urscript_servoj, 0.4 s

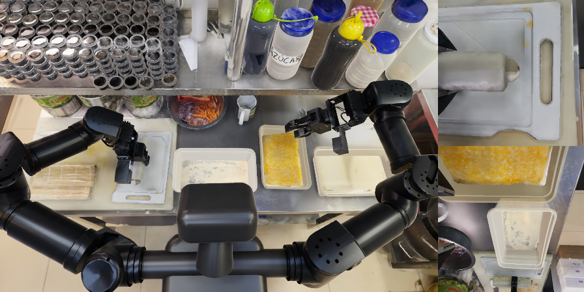R joints -77 -63 74 -67 9 -88 42, 422 -273 226, 0 70 -71, 0 71 70, 54. L joints 70 118 52 -107 -25 -46 -56, 368 281 83, 1 0 -100, 5 100 0, 39. Camera -16 3 1067, 41 -2 -91, -1 -100 2
servoj([-1.3411, -1.1033, 1.2966, -1.1609, 0.1610, -1.5388, 0.7351]) # right
rq_move(126) # right
servoj([1.2153, 2.0534, 0.8990, -1.8744, -0.4331, -0.7941, -0.9769]) # left
rq_move(161) # left

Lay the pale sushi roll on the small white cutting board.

rq_move(124) # right
servoj([1.3019, 2.0884, 0.8887, -1.8463, -0.5126, -0.7427, -0.9040]) # left
rq_move(168) # left
